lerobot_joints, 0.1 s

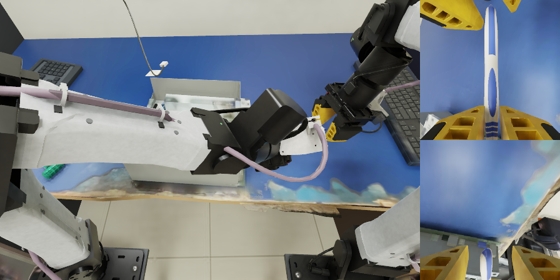R joints -5 93 78 -81 -14 68, 264 -231 143, -7 26 -96, -96 -27 -1, 34. L joints -65 93 58 -4 -17 32, 238 -135 138, 59 -54 -60, -79 -22 -57, 10. Camera -84 1 551, 61 3 -79, 4 -100 -1
{"right_j1.pos": -5.5, "right_j2.pos": 92.5, "right_j3.pos": 78.3, "right_j4.pos": -81.5, "right_j5.pos": -14.5, "right_j6.pos": 68.2, "right_grip.pos": 36, "left_j1.pos": -64.6, "left_j2.pos": 93.4, "left_j3.pos": 57.6, "left_j4.pos": -3.6, "left_j5.pos": -17.0, "left_j6.pos": 31.8, "left_grip.pos": 11}

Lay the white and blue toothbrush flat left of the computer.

{"right_j1.pos": -5.3, "right_j2.pos": 92.2, "right_j3.pos": 82.4, "right_j4.pos": -82.0, "right_j5.pos": -6.6, "right_j6.pos": 68.3, "right_grip.pos": 36, "left_j1.pos": -64.2, "left_j2.pos": 83.1, "left_j3.pos": 53.1, "left_j4.pos": -8.4, "left_j5.pos": -17.7, "left_j6.pos": 25.5, "left_grip.pos": 0}
